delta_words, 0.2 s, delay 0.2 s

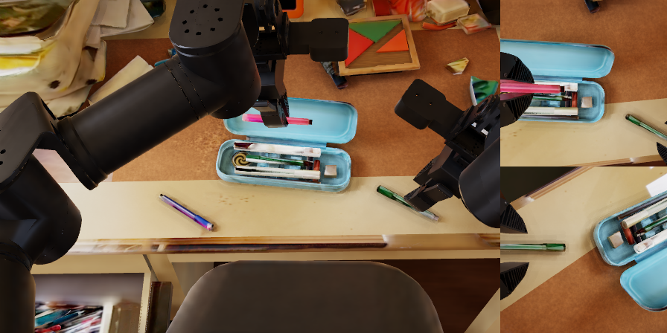R 215 805 468, -29 94 19, 54 0 84, 32. L 5 735 566, 19 98 6, -12 9 -99, 10. Camera 860, -4 84 54, 100 5 0

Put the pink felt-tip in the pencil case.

R left 1 tipaway 0 open 1 L right 4 down 60 near 3 cw 1 close 5
